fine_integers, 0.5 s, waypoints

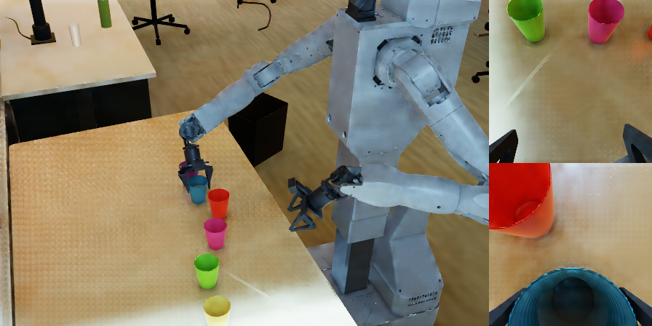R 617 -106 66, -1 56 -83, 100 -1 -2, 76. L 415 298 194, 65 -24 -72, -34 -94 1, 89. Base. Head 0 55. Camera 952 1521 1306, -25 -79 -56, -95 30 0
61679,-10593,6596,-18939,-18612,-5532,7552,41491,29811,19386,27536,-4791,11085,8883,0,0,0,-4,9673

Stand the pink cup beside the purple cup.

61937,-10142,6502,-18810,-18696,-5721,8956,41499,29814,19361,27535,-4784,11084,8883,0,-1,-3,0,9676
